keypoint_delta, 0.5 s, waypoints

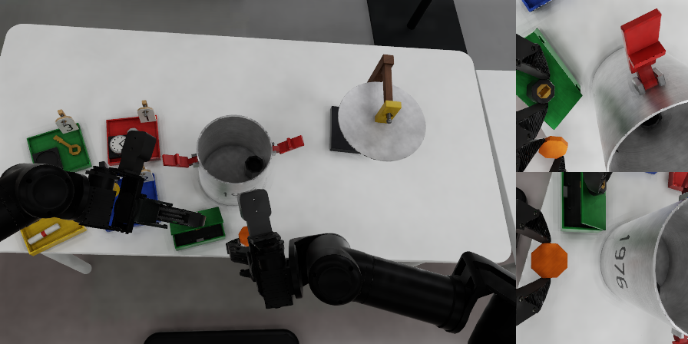R 60 900 195, -11 89 43, 97 0 24, 43. L -62 883 235, 56 82 12, 80 -51 -31, 28. Camera 962, 8 93 36, 100 -8 0

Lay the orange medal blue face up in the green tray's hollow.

R517498499543499511459499490 L511511458466510559510476546
